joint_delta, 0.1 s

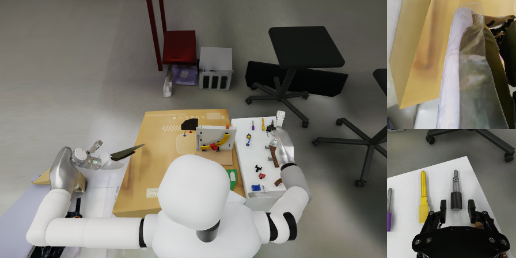R joints 43 37 -45 -46 -28 15 20, 659 -477 35, 76 -23 -61, -29 -96 0, 33. L joints -38 85 55 -82 -31 0 -66, 384 417 113, 19 -48 -86, 19 -84 51, 70. Camera -160 33 1250, 56 -1 -83, -4 -100 -1

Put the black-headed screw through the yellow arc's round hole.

R514479497544497483488499
